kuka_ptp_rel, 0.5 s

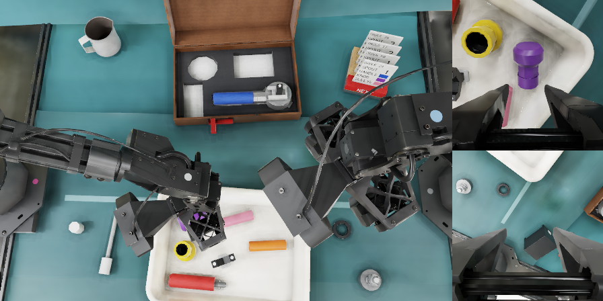R joints 7 -8 4 0 93 -27, -34 -152 269, 1 0 -100, 84 54 1, 54. L joints -6 20 7 -4 69 148, -53 62 70, -5 10 -99, 89 45 0, 39. Camera -159 -11 792, 30 3 -95, 2 -100 -2

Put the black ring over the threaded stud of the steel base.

R: PTP_REL {A1 7.98, A2 -9.84, A3 18.52, A4 0.36, A5 -9.91, A6 -24.11}
R: GRIP(54.6)
L: PTP_REL {A1 -0.08, A2 -0.02, A3 0.01, A4 -0.01, A5 0.06, A6 -0.05}
L: GRIP(38.1)
